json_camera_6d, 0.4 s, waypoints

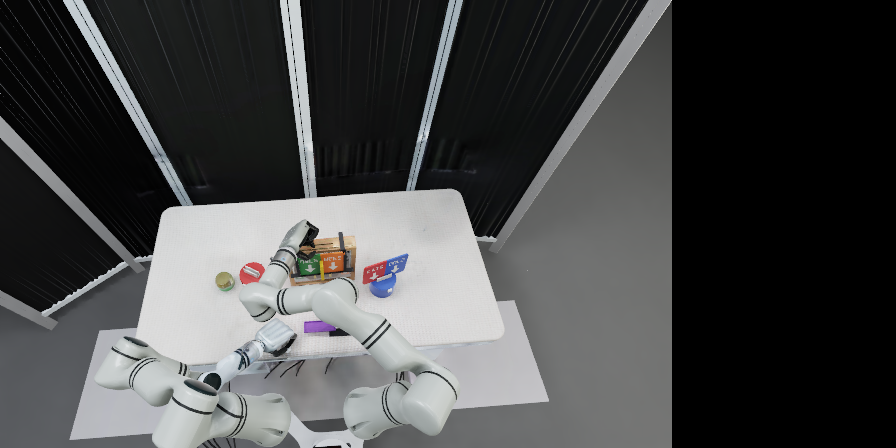R -64 76 1133, 39 49 78, -11 -82 56, 12, tips -14 100 104, -32 113 131, -29 87 77, -41 86 60, -60 81 54. L -156 398 1219, 39 74 54, 65 -64 40, 0, tips 13 98 100, 39 103 131, 36 84 80, 49 85 63, 64 81 53. Camera 1233, -1 -55 -83
{"right": {"position": [-0.064, 0.076, 1.133], "rotation": [-0.915, 0.303, 0.267, -0.106, -0.819, 0.564], "gripper": 0.012, "thumb": [-0.014, 0.100, 0.104], "index": [-0.032, 0.113, 0.131], "middle": [-0.029, 0.087, 0.077], "ring": [-0.041, 0.086, 0.060], "little": [-0.060, 0.081, 0.054]}, "left": {"position": [-0.156, 0.398, 1.219], "rotation": [-0.645, -0.195, 0.739, 0.655, -0.640, 0.403], "gripper": 0.000, "thumb": [0.013, 0.098, 0.100], "index": [0.039, 0.103, 0.131], "middle": [0.036, 0.084, 0.080], "ring": [0.049, 0.085, 0.063], "little": [0.064, 0.081, 0.053]}}

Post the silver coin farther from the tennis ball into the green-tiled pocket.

{"right": {"position": [-0.064, 0.076, 1.133], "rotation": [-0.920, 0.294, 0.260, -0.106, -0.824, 0.556], "gripper": 0.016, "thumb": [-0.014, 0.100, 0.103], "index": [-0.031, 0.112, 0.131], "middle": [-0.029, 0.087, 0.077], "ring": [-0.041, 0.086, 0.060], "little": [-0.060, 0.081, 0.055]}, "left": {"position": [-0.156, 0.413, 1.212], "rotation": [-0.646, -0.189, 0.739, 0.655, -0.634, 0.411], "gripper": 0.000, "thumb": [0.013, 0.098, 0.101], "index": [0.039, 0.102, 0.131], "middle": [0.036, 0.084, 0.080], "ring": [0.049, 0.085, 0.063], "little": [0.064, 0.081, 0.053]}}
